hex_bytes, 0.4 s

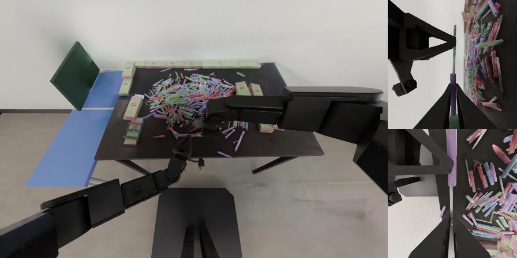R 64 496 252, -4 100 -2, 1 2 100, 4. L -21 505 245, 35 -9 93, 1 100 9, 10. Base. Camera 626, 0 87 50, 100 0 0

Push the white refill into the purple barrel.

86480E7ED7E47CB7CCFFF800800800800800800F89800800800
